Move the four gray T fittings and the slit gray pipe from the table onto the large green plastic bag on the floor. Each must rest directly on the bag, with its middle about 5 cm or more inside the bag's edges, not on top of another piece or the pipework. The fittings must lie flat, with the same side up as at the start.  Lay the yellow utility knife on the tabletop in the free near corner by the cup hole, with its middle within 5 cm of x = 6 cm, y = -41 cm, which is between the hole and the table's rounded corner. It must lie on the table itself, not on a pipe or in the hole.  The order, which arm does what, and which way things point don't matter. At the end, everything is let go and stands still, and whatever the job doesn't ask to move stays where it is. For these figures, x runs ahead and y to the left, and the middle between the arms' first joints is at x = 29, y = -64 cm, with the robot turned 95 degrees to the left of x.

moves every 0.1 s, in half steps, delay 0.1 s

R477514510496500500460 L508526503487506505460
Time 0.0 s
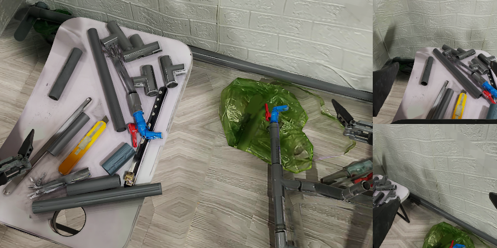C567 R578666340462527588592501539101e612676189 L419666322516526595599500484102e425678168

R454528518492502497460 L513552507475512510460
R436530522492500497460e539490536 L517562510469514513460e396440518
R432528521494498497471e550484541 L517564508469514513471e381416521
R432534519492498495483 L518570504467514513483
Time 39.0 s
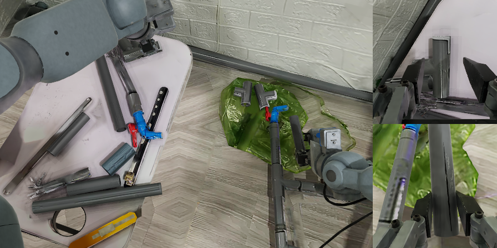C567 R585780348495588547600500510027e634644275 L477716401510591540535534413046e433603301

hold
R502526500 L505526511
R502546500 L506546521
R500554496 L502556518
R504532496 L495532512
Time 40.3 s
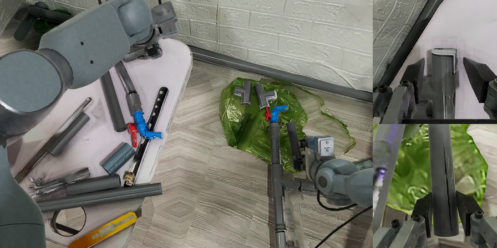C567 R585793348496588547600500509027e628652278 L479729407511591540535535413046e441615304

R500516498e497516494 L497516506e502524500
R498510498 L498510502e500520500
R496502500 L500504500
R494500499 L496500500
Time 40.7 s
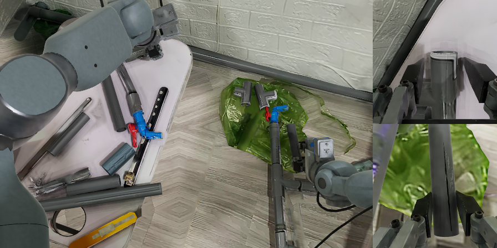C567 R586796348496588547600500509027e627654277 L479732408511591540534535413046e442618304

R496502500 L496500500
R496502500 L496500500
hold
hold
hold
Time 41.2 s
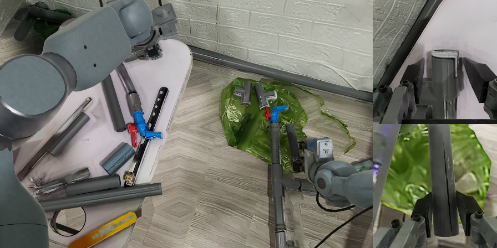C567 R585796348495588547600500509027e627654277 L479732408511591540535535413046e442618304

hold
R500500500500500500528 L500502500498500502460
R500500500500500500528 L500502500498500500460
R500500500500500500524 L500500502500500500464
R500500500500500500508 L498502500500500500474
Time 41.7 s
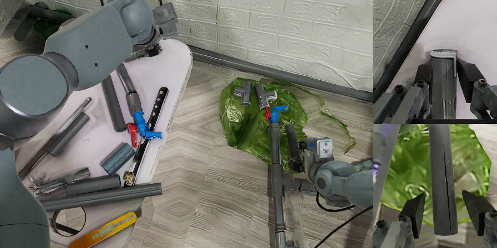C567 R585796348495588547600500509049e627654277 L479732408510591540535534413027e442618304

L500500498500500500474
L502500498500500500474
hold
hold
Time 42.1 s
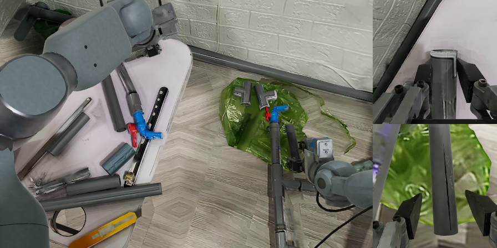C567 R585796348495588547600500509053e628653277 L478732408510591540535534413027e441617304

R499454490500496500500 L505456494500504500490
R498410480500494500500 L507410491500508500490
R489398489504482500500 L516414479502520500490
R469416493506470501500 L528452463502530500490
R477452494502478502500e524474478 L524494458498524500490
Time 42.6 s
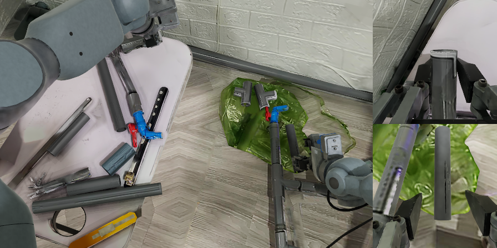C567 R585781346492587548598499519053e635645273 L481719405514591539526535410027e437608303

R482456498502478502500e522478476 L524498458500526500490e473490491
R480448502506468501500 L527492454502534500490e467488489
R478438504508464501500 L538490441498538500490
R476436504506464501500 L542488442498538500490
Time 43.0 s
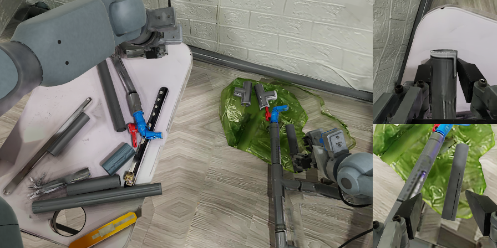C567 R580771345481586547592499539053e639638269 L486718395522591535506534406027e431604301

R478438502506464501500 L537490445500538500490
R477436506506464501500 L532492443500538500490e477490490
R480438504506464499500 L534492441500540500490e477492490
R477438506506464501500 L540490444500538498490
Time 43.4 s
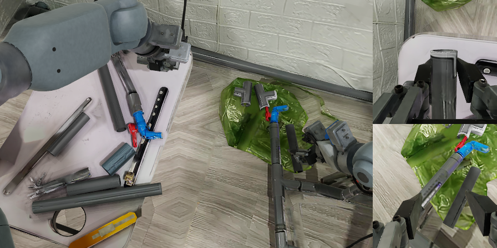C567 R575759346469584544578496562053e643631266 L493717384530592527480534408027e429600299

R478438504506464501500 L540490444500538498490
R482438504506464501500e512484479 L536490443500538500490
R480438504506464501500e510486481 L532492445500538500490
R479438508508464501500 L534492443500538500490e492496495
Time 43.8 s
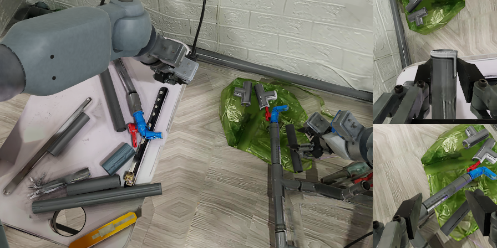C567 R570747346457583537558494581053e645627263 L501715372537591517456534417027e427598298

R477436508508464501500 L534492443502538500490e492500497
R479434512508466501500 L540490444500538498490
R481434512508466501500 L538492441500540498490
R481434512508464501500 L537490445500540500490
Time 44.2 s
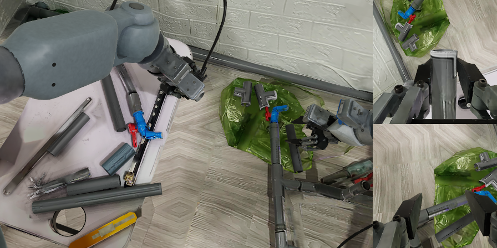C567 R565736345448581527534490593053e645624262 L508714361540591507435534432027e427597298

R481434512508464501500 L538490443500538500490
R479436512508464501500 L537488445500538500490e504506502
R477436512508464501500 L537488445500538498490e502510504
R479436512508464501500 L542490444500538496490
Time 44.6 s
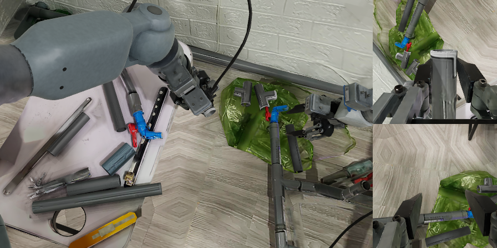C567 R561723346442580516508486599053e644622264 L514712350540592495418533453027e429596298

R473436511508464501500e490506521 L538494441500540498490
R467436509508464499500e487508527 L540492442500540500490
R448458501506478501500 L543490448500538500490e513520509
R440482496504492500500 L545490454500534500490e509530509
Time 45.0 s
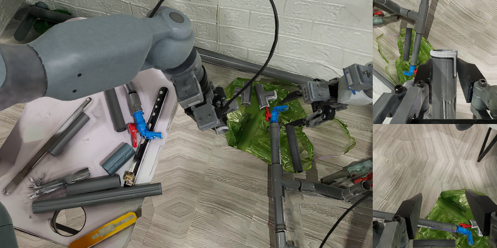C567 R555712347440580505484482597053e642623269 L521711338537591484408533477027e432597300

R453494491 L537492467500522496490
R473496493 L533496491500510498490
R486496501 L534498501
R488496501 L538498504e511534509
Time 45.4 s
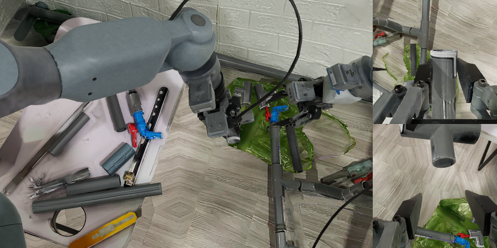C567 R548711346440580504482481597053e641623272 L528710333535591479406533490027e435601301

R488496499 L527498507e499540506
R492496501 L523498506
R492496501 L520498506
R492496501 L518498506
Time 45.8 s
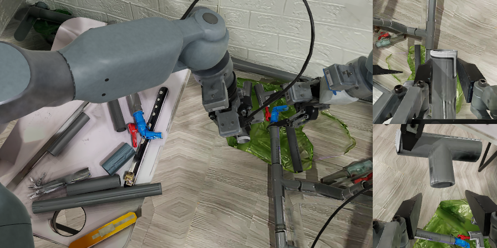C567 R547711345440580504481481596053e641623272 L533710333535591479406533490027e437607303

R492496501 L518498504e500532502
R492496501 L518498504e498538502
R494496501 L518498502500500496490
R494496501 L508498505
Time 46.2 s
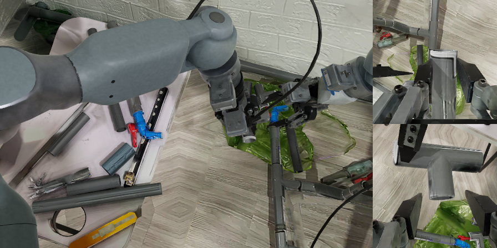C567 R546711345440580504481481596053e640623272 L536710333535591479406533490027e438611303

R496496502 L504498504
R496496502 L504498502
R496496502
R498496502
R498496502
hold
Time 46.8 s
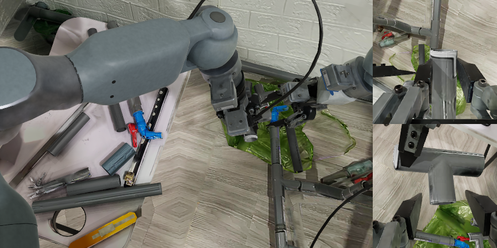C567 R545711345440580504481481596053e640623273 L537710334535591479407534490027e438611303

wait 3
R500500500500500502460
R500500500500498500460
R502502500500500500460
R502502502500500500473
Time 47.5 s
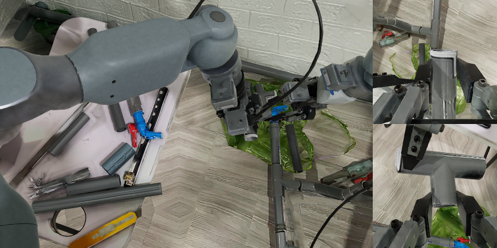C567 R545710345439579504481481596028e640623273 L537710334536591480407534490027e438611303

R502502502500500500473
R502502502500500500473
R502500500
R502500500
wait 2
L500500498500502500519
L500500498500502500519
L500500500500500500516
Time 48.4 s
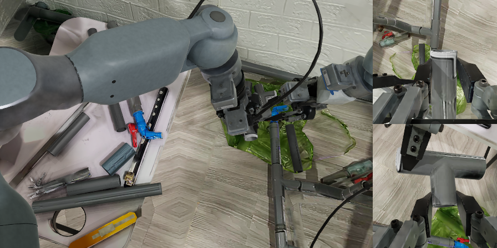C567 R545710345439579504481481596028e640623273 L537710334536591479407534491034e438611303

L498502504500498502505
L498502504
L497500506
L497500506
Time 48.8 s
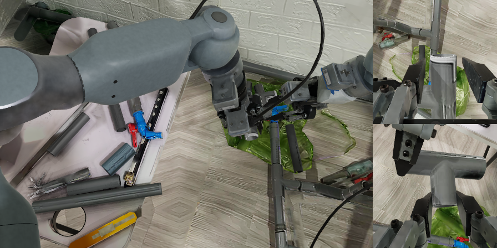C567 R545710345439579504481481596028e640623273 L538710333535591479406534491044e438611303

R500512518500504500490 L485476513500492498500
R502524538500506500490 L472450519499484494500
R502526538498506500490 L470446521501484494500
R501536528498520500490 L474464518499478492500
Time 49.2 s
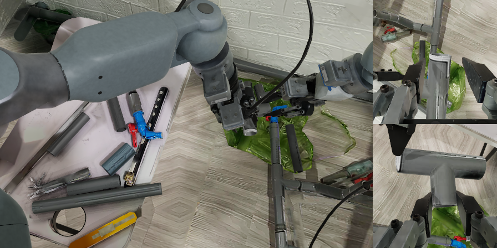C567 R545713350439579505483481597028e639624275 L534704337539590481408536484044e433609302

R500548524500534500490 L477480514497468490500e436516476
R497556512498536500490 L466492521497462488500e428524471
R495556510498536500490 L470500515495464487500
R495554510498536500490 L468504515495464487500
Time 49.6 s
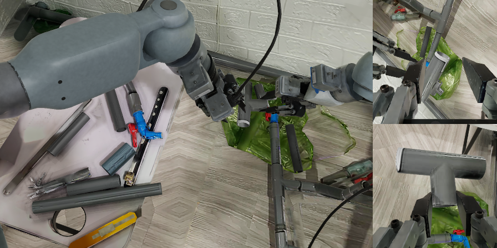C567 R545721356443579520506480598028e639627275 L527701342549587490417542462044e421610297

R495554508498536502490 L470504517497462488500
R493550511498536502490e494538495 L468506517497462488500
R491552513498536500490e490544499 L473506513495464487500
R487550513498536502490 L470506517495464485500
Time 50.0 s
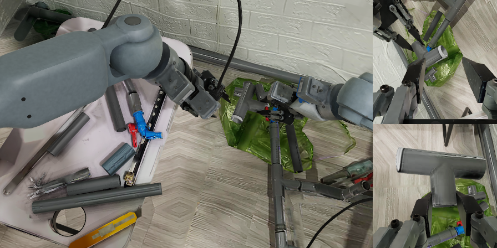C567 R546732360450580535533480592028e638633274 L520702347557582504435547440044e409614290

R489550511498534502490 L470506519495462485500
R491552513500536500490 L468508519495462487500
R490552515500536500490 L472506517497464488500e467502471
R489552511498536502490 L472506519497462488500e470500473
